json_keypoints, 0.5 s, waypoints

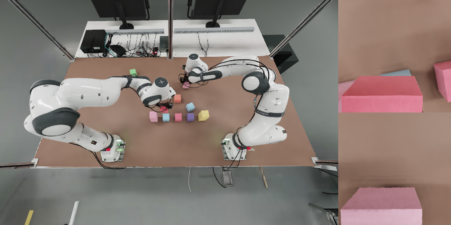R 567 -150 58, 0 3 -100, -8 -100 -3, 54. L 251 65 183, 0 -1 -100, -20 -98 1, 55. Camera -110 30 1031, 36 0 -93, -1 -100 0
{"right": {"points": [567.0, -153.6, 177.8, 569.8, -113.3, 58.9, 564.0, -187.3, 56.9]}, "left": {"points": [251.9, 65.9, 302.6, 243.7, 27.9, 183.0, 259.1, 101.8, 182.3]}}

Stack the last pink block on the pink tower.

{"right": {"points": [566.6, -155.9, 251.9, 568.1, -138.9, 131.8, 565.5, -173.7, 131.9]}, "left": {"points": [240.5, -5.0, 282.6, 239.3, -22.5, 162.6, 242.0, 12.5, 162.6]}}
